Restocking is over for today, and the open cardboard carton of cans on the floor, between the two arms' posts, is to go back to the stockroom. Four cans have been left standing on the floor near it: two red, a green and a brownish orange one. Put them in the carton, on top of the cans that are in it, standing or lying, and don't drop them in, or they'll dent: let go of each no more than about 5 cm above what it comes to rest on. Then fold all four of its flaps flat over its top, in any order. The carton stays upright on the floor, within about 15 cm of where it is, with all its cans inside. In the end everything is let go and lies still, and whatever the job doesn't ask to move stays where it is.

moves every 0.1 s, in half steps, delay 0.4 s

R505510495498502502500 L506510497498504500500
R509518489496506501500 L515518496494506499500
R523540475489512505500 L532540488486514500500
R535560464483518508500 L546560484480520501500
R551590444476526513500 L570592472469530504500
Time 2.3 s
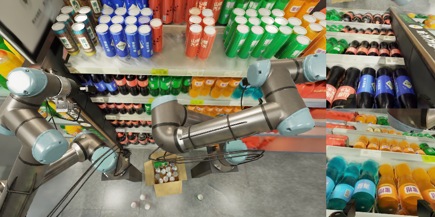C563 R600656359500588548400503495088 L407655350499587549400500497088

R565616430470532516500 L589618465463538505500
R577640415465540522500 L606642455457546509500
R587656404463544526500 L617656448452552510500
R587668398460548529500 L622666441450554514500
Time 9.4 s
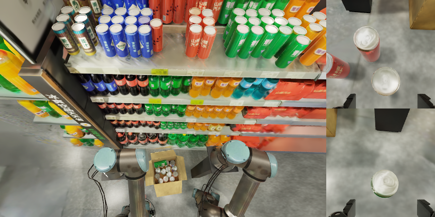C563 R589957226497597526599500514088 L457958210496596526599500514088

L498560518
L498548514
L499540512
L499530508500500500491
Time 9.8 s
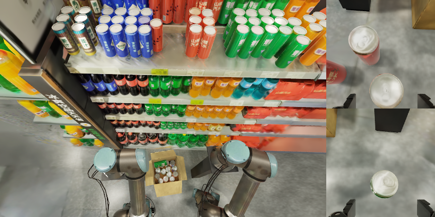C563 R589957226497597526599499514088 L456967213496596526599500514088

L499522506500500500491
L500514504500500500460
L498508502500500500460
L498504500500500500460
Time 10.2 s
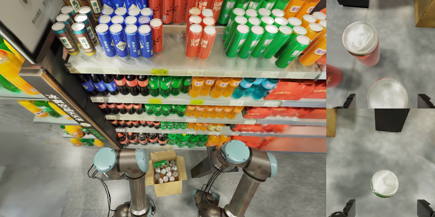C563 R589957226497597526599500514088 L456972215496596526599500514088

L498500500500500500460
L500500498500500500460
L500498500498500500460
L500498500498500500460
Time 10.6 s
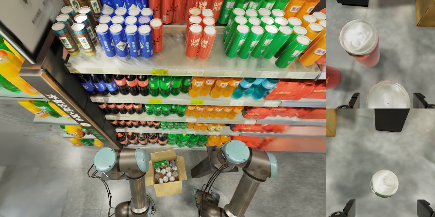C563 R589957226497597526599500514088 L456974216496596526599500514064

L500498498498500500460
L500486498
L500472498
L500444496
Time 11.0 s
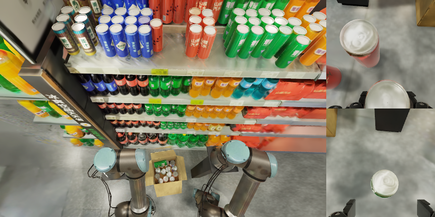C563 R589957226497597526599500514088 L456974216496597526599500514058

L503418494
L506380503500500502490
L511348507500500504490
L515322522499498508490
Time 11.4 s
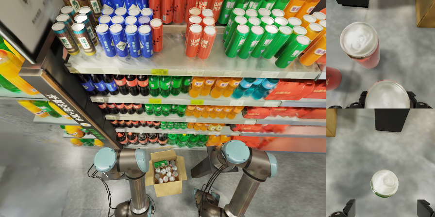C563 R589957226497597526599500514088 L456972216496597526599500514058

L520304533497498510490
L521294545497498512490
L521290555497498512490
L522290565497498512490
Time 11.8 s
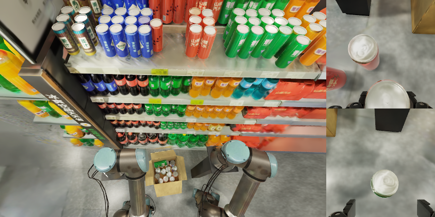C563 R589957226497597526599500514088 L457958217495597526599501514058

L523292571497498512490
L528296580495500509490
L533300587495500507490
L546312597498500504490
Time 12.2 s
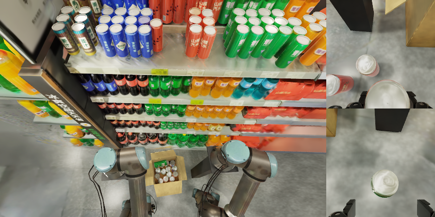C563 R589957226497597526599500514088 L459934223490596524599506515058

L558324604498502500490
L576352614501502494490
L594378621501504490490
L602412622504504486490
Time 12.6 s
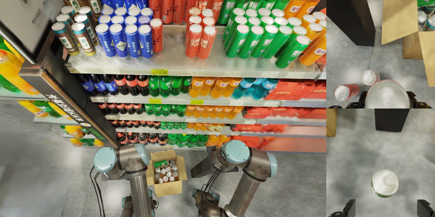C563 R589957226497597526599500514088 L463910233486596523598510515058

L608438618504504484490
L594460602504504484490
L582474585504504486490
L557484558503502490490
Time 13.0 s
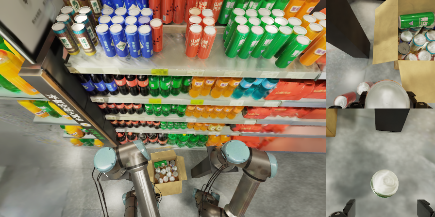C563 R589957226497597526599500514088 L472893247489597523599508514058

L536492537503502494490
L520494519
L511498509
L506498503
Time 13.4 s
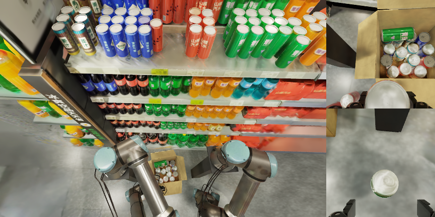C563 R589957226497597526599500514088 L483888259495597525599502513058

L504498500
hold
hold
hold
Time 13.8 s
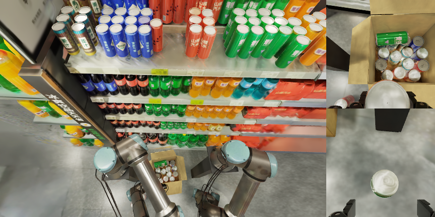C563 R589957226497597526599500514088 L485888261496597526599500512058

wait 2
R498514516 L501502508498490500490
R496528530 L502506516498480498490
R495554538 L504510531497462496490
R493576539 L504516545497446496490
R496582534 L504522561497428494490
R496582530 L505526573497414492490
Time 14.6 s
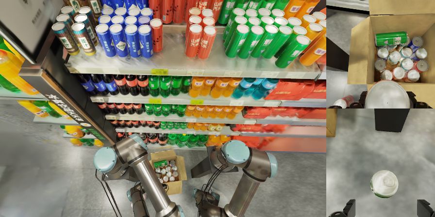C563 R589958227497597526599499514088 L486888261496597525599500514058

R497570524 L506530579497404492490
R498558518 L506534583497398492490
R497542512500500502491 L496538584497398494490
R497532508500500502491 L484540583497398496490
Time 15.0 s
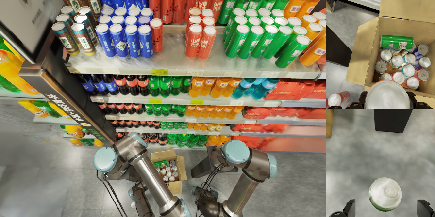C563 R589966231497597526599500514088 L486889267493597523593498537058

R497520506500500500460 L473550571498408500490
R498512502500500500460 L464558562500416504490
R498506502500500500460 L464590544499436510490
R500502500500500500460 L466618530498450516490
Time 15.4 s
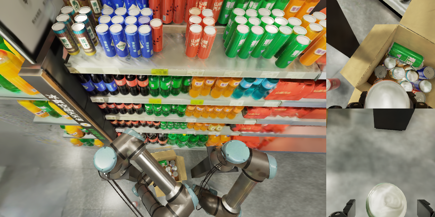C563 R589973234496597526599500514088 L487893277488598517569496572058

R500500500500500500460 L476640517498468514490
R500498498500500500461 L483652508499482510490
R500498498500500500461 L489650505499490506490
R500498498500500500461 L494642503
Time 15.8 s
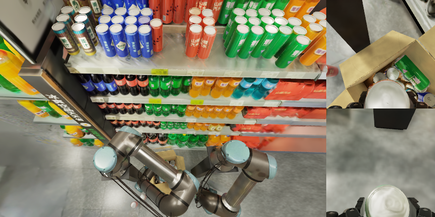C563 R588974234496597526599500514057 L483901284481597512543498590058

L494624501
R499498496 L496608501
R499498496 L496588501
L496572501
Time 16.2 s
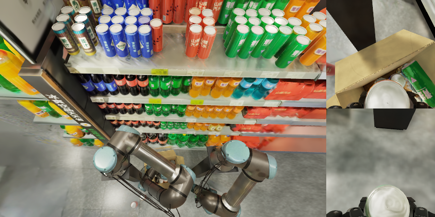C563 R588974234496597526599500514057 L482919285476597510536500593058

L496556501
L496544501
L496530501500500500514
L496520501500500500512
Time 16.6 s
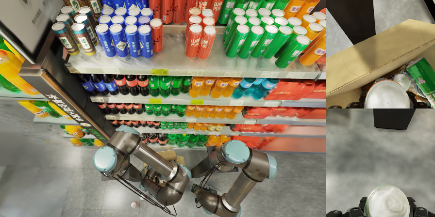C563 R588974234496597526599500514057 L482931285476597509535500594058

L496512501500500500512
L496508501500500500512
L496506501500500500509
L496504501
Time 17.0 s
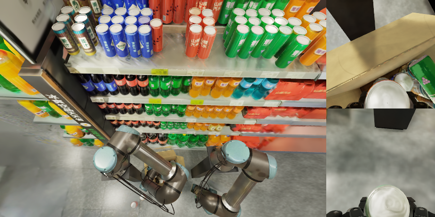C563 R588974234496597526599500514057 L482936285476597509535500594058

L496484501
L498464502
R500486502 L498430500
R500472502 L502400498
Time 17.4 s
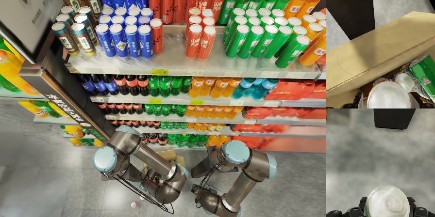C563 R588974234496597526599500514057 L481937285476597509535500594070

R498440502 L500388488500504500500
R496410500 L495386477502508502500
R483370504500496500490 L480400451502518502500
R473340509 L467414427503526504500
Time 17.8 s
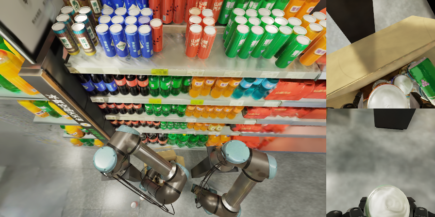C563 R588973234496597526599500514057 L481932285476597510535500594070

R456318515500494500490 L447438393505538505500
R441306521502494500490 L430458366505548507500
R428300525502492500490 L413480344505556507507
R420300530502492498490 L400498332503562506507
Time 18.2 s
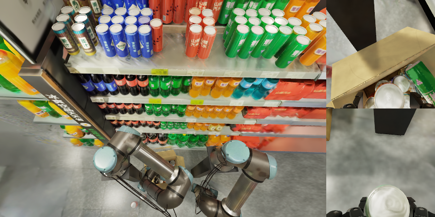C563 R588962234496597526599500515057 L479919282475596511539499592070

R411302533502492496490 L390518329501566506511
R405304534500494496490 L382536330500568504510
R397308537501494494490 L375554335498568504507
R392312539501494494490 L373566339498568504507
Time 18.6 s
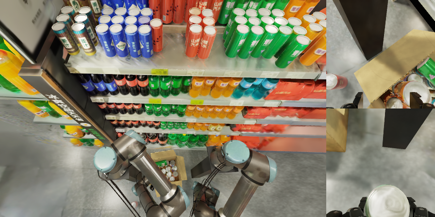C563 R580939237496596526598500518057 L471915265476595518557499582070

R384320544500494496490 L370578345496568503506
R377328549500494498490 L368586350496566501506
R366350556500492500490 L365594358496566500500
R359372563498492504490 L362600364494566499500
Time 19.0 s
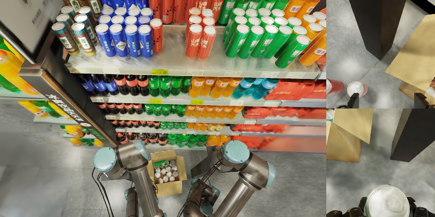C563 R569916241497596526598497520057 L457920244480595524578500563081

R358406569497492506490 L364606376494564497500
R358434571497492508490 L369612387492560497500
R377462563497492508490 L388614413494552497500
R396480556497494508490 L407616436494544497500
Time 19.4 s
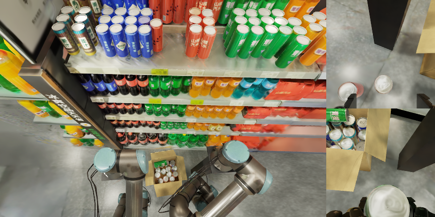C563 R554896246497596526597497523057 L442930226487595527592501539086

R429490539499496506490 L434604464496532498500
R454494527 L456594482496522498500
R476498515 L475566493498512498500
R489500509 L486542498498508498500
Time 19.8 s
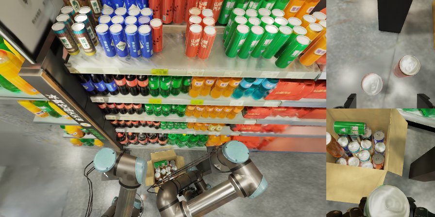C563 R538889254493597524596500526057 L427944214495596527599501515086

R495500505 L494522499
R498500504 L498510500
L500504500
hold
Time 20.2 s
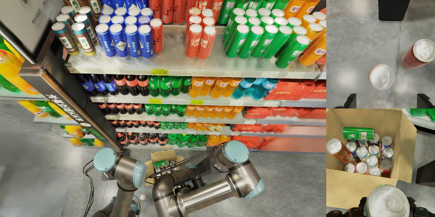C563 R533888257492597524596502527057 L422954211498597526600500507086

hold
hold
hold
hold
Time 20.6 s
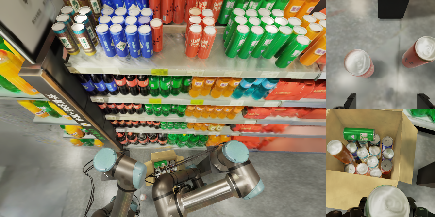C563 R532888257491597524596502527057 L421956211499597526600500506086

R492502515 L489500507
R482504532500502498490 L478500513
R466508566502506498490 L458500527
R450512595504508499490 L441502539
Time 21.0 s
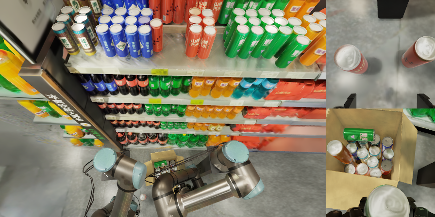C563 R532888258491597524596502527057 L421956211499597526600500505086

R435520629504510499490 L426504547
R424528654504512499490 L417506554
R418534671504512499490 L414514558
R417540681502512498490 L416522560
R427542668500510498490 L431542556
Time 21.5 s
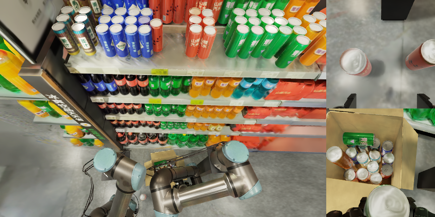C563 R528890266493596526597501525057 L416956215499597526600500505086

R435544653498510500490 L445562550
R451556619496508500490 L463574542
R465568590496506500490 L477580535
R479598558 L486572529
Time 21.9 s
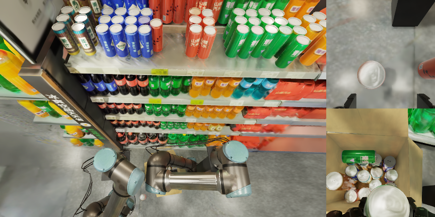C563 R517894286495596527598500520057 L406958221499597526600500505086

R488622535 L493564521
R494636517 L496550516
R497644508 L499540512
R500638504 L499530510502498500492
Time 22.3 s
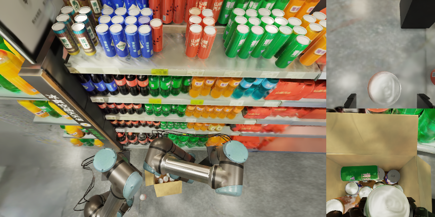C563 R512901300496596526599500517057 L402967226499597526600500505086

R500630502 L499524508502498500492
R502612500 L500514504500498500460
R502596500 L498508502500500500460
R502576498 L498504502500500500460
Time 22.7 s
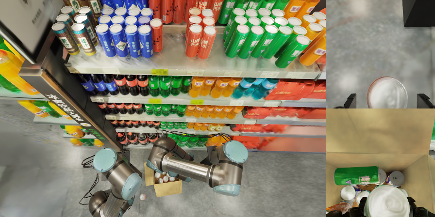C563 R511917302496597526599500517057 L402973228499597526600500505086

R500562498 L498500500500500500460
R500548498 L500500500500500500460
R500538498 L500496500500500500460
R500526498500500500514 L500494500500500502460
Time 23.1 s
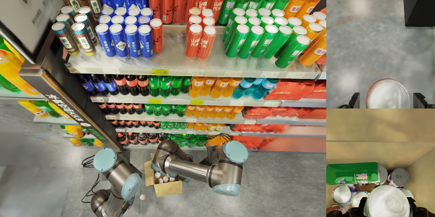C563 R511930302496597526599500517057 L401974229499597526600500506064

R500518498500500500513 L500494500500500502460
R500510498500500500513 L497494496
R500506500500500500513 L497496496
R500504500500500500509 L497498496
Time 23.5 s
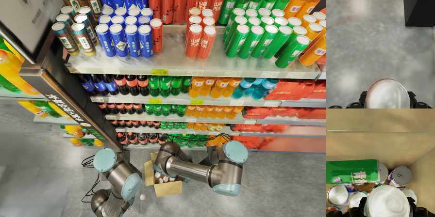C563 R511936302496597526599500517057 L402974229499597526600499506057

L497498496
R500484500 L496486498
R500464500 L498472498
R500430500 L502442500
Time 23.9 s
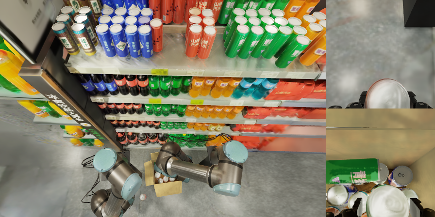C563 R511937302496596526599500517070 L402974229498597526600500506057

R498402500 L506416501502498500490
R497394490504500500500 L522382505502494500490
R497392479506500499500 L539356509504490500490
R496410455514502500500 L567342514506486501490
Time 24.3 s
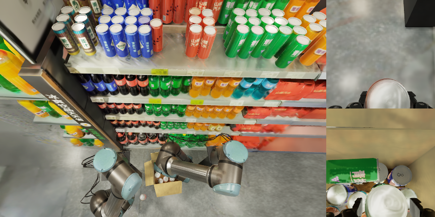C563 R511935302496597526599500517070 L401972228498597526600501506057

R496426435520502499500 L590332521508480503490
R498448405526504499484 L611332528508478503490
R501464381532504500484 L625336536508474503490
R503478361536504500470 L634340543506472501490
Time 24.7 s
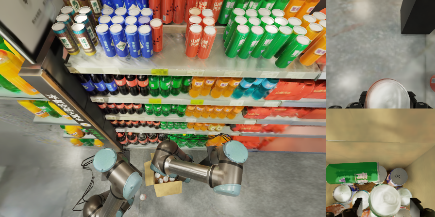C563 R511923301496596527599499516070 L404957229497596527600501508057

R507488348540502501471 L637344547506472501490
R508496340542500503471 L643348552504470499490
R513500332542500505473 L644350554504470499490
R517504333541498507473 L646354559504470497490
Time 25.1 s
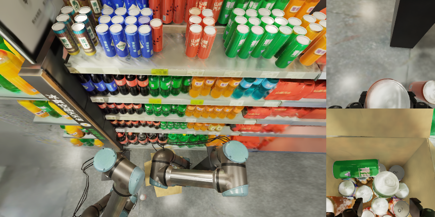C563 R511917289498592538599496514056 L418937232493595529598502518057

R521506333541498509475 L647356563504470497490
R524510340539496509475 L649360567503470494490
R528512344539496511476 L650362571503470494490
R531518351537496511485 L654372578501470492490
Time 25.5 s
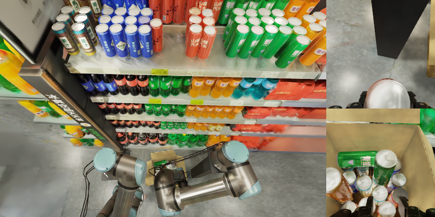C563 R513917270498585553599494513028 L435919238489595530595501530057

R534522357537494511486 L657380584501468492490
R542538376537494511500 L662398593499468490490
R546552391537494511500 L665412599499468490490
R545562417533494510500 L655434598497472490490
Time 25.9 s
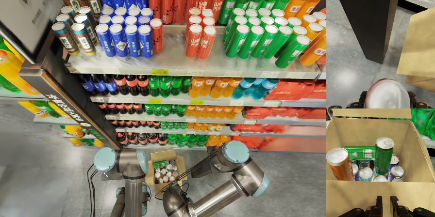C563 R516919251494575566599495513004 L453902245488595529591499542057

R544566437529496510500 L643450597497474490490
R535558458521496509500 L617466583497478492490
R530548473517496506500 L594476570497482494490
R520532484509498505500 L563486548499488496490
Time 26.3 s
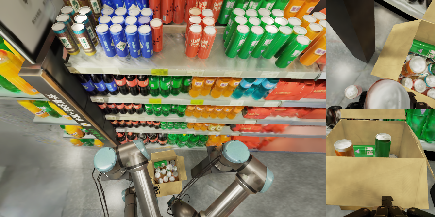C563 R520925236490563577599497515001 L473890255488596527584496554057

R513520492506498503500 L538492531500494498490
R507510495 L520496517
R504506499 L509500509
L505500505
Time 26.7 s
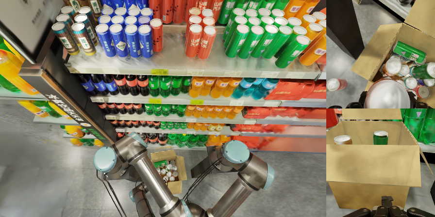C563 R524932231487556582599499517001 L486886265488596524579494561057

hold
hold
hold
hold
